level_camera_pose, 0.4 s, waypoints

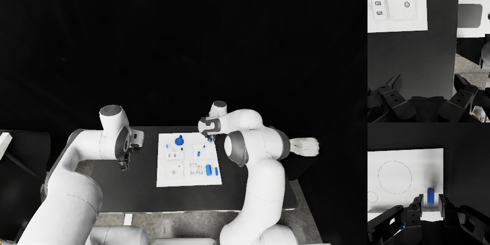R 211 1050 756, -1 100 0, 100 1 1, 26. L -234 786 438, -1 100 -2, 1 -2 -100, 85. Camera 1093, 2 76 65, 100 -2 0
R553763439499600500600501501026 L441697359499600498501498400085

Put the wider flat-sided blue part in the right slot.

R553764440500600500600500501026
